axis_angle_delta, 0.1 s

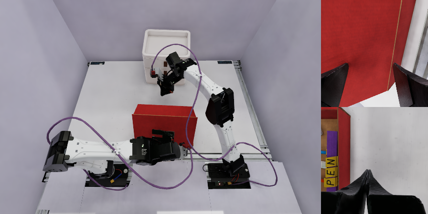R 394 29 131, -8 70 -71, 98 -6 -17, 0. L 125 36 139, 59 -35 -73, -78 2 -63, 75. Camera -117 27 853, 51 1 -86, 0 -100 -2

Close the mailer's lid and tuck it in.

right position: 0.0 -0.1 0.2; rotation: -0.83 -0.55 -0.06 0.4
left position: 1.9 -0.7 -4.5; rotation: 0.33 -0.32 -0.89 3.4; gripper: 7.6
